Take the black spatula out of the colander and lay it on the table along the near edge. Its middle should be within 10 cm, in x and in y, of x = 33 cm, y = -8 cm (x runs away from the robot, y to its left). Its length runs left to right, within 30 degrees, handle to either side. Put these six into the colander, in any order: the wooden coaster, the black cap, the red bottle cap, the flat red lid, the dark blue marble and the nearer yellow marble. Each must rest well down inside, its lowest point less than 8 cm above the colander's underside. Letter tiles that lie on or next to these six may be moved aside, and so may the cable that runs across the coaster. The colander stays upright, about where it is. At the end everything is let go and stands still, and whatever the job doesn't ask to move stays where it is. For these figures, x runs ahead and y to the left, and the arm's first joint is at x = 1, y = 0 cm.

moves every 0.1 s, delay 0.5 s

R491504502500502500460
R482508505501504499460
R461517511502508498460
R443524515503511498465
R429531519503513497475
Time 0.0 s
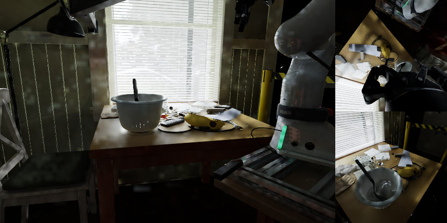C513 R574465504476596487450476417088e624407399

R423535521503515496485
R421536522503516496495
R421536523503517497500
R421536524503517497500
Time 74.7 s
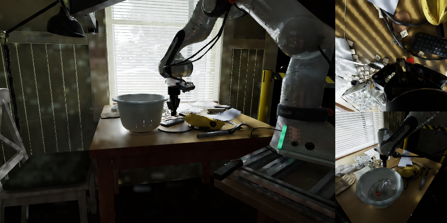C513 R509576563500600501452501412019e553444474

R493506504
R493505505
R495505504
R497503503
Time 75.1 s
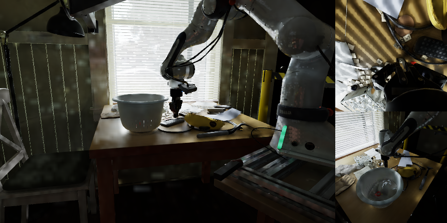C513 R510578562500600500452500412019e554445475

R499502502
hold
hold
R502499499
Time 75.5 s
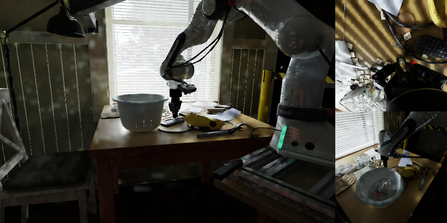C513 R508579563500600500453500412019e553446476

R502499499
R502499499
R502499499
R502499499
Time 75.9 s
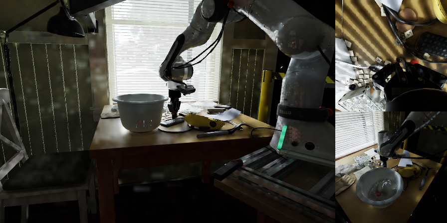C513 R507580563500600500453500412019e553448476

R502499499
R501498499500500500514
R501498499500500500510
R501498499500500500510
R501498499
R500498499
R500498499
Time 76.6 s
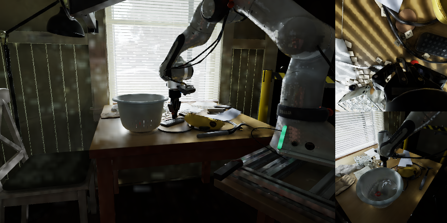C513 R508580563500600500453500412019e553448476

R500498499
R500498499
R500498499
R500498499
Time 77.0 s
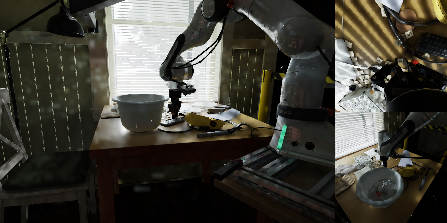C513 R508580563500600500452500412028e553448476

R500498498
R501499498
R501499498
R501500498
R501500498
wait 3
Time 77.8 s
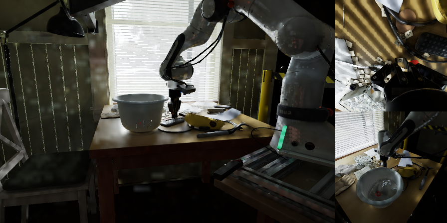C513 R508579563500600500452500412028e553447476

hold
R496491496500503500516
R492482492500507500516
R483480481500517500514
R476481471500526499505
R476487469500527499500
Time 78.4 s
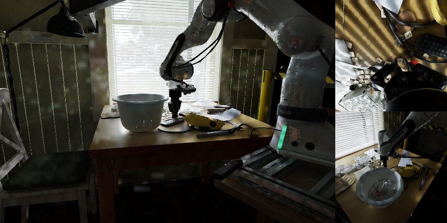C513 R508579563500600499452500412028e553446476

R480492472501525499500
R491496484501517499500
R499499495501511499500
R504500503501507499500
